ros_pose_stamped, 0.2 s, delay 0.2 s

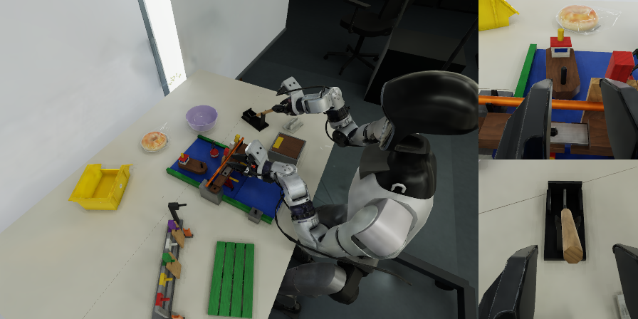R 359 -261 152, 79 -30 -53, -34 -94 1, 42. L 388 30 132, 99 3 -16, 3 -100 0, 26. Camera 143 435 701, 31 -56 -77, -88 -48 0
right_pose: {position: {x: 0.3586, y: -0.2610, z: 0.1521}, orientation: {x: 0.862, y: -0.149, z: 0.475, w: 0.089}}
right_gripper: {position: 0.0422}
left_pose: {position: {x: 0.3882, y: 0.0300, z: 0.1325}, orientation: {x: -0.762, y: -0.011, z: -0.647, w: 0.010}}
left_gripper: {position: 0.0257}

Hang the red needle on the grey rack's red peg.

right_pose: {position: {x: 0.3586, y: -0.2609, z: 0.1521}, orientation: {x: 0.862, y: -0.149, z: 0.475, w: 0.089}}
right_gripper: {position: 0.0417}
left_pose: {position: {x: 0.3881, y: 0.0132, z: 0.1286}, orientation: {x: -0.762, y: -0.003, z: -0.648, w: 0.000}}
left_gripper: {position: 0.0273}
